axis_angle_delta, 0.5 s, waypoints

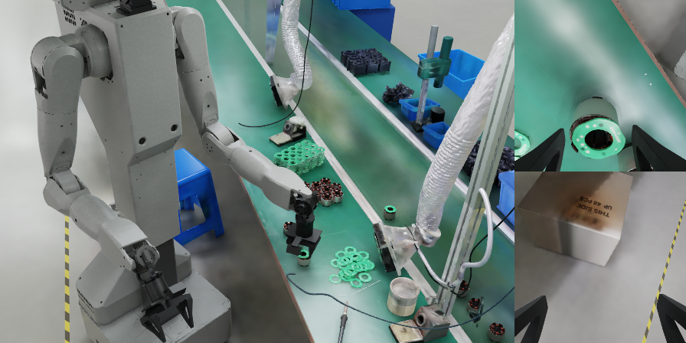R 603 -291 156, 80 -9 -59, 3 -98 18, 89. L 548 253 56, 0 -1 -100, -92 -40 0, 53. Base. Camera 1449 -777 1317, -61 56 -56, 67 74 0

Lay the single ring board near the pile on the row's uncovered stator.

right position: 0.0 0.0 0.0; rotation: 0.43 0.89 0.18 0.1
left position: 0.6 0.2 1.9; rotation: -0.06 0.90 -0.42 0.6; gripper: 5.5
base: 0.0 0.0 0.0
